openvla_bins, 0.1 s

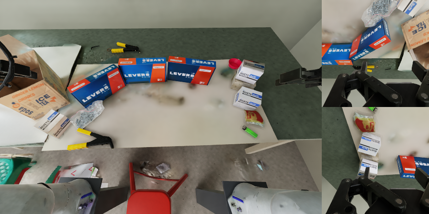R 428 -75 426, 6 7 100, -100 -7 6, 88. L -440 -97 411, 2 1 100, -100 1 2, 88. Camera 702, -1 -50 -87

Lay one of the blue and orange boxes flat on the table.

122 124 135 125 131 136 255 128 128 128 128 128 128 255
